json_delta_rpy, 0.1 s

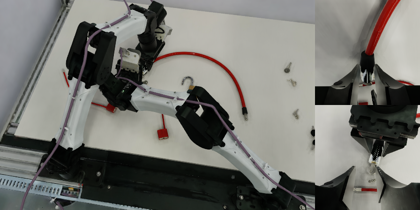R 374 174 55, 96 -12 -27, -13 -99 -1, 34. L 431 141 31, 18 -10 -98, -40 -92 2, 23. Camera -197 6 867, 48 7 -87, 16 -99 1

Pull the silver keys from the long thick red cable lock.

{"right": {"rotation": {"roll": 0.1, "pitch": 0.0, "yaw": -0.1}, "grip": 0.38}, "left": {"position": {"x": 0.4, "y": 1.2, "z": 0.1}, "grip": 0.00}}
